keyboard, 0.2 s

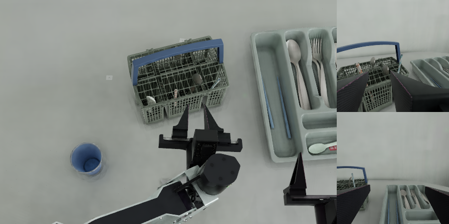R 303 751 208, 0 -1 100, 100 0 0, 89. L 58 772 318, 1 19 98, 100 7 -3, 31. Camera 969, 0 93 38, 100 0 0

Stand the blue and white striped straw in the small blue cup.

L> d28 f1 w10 x1
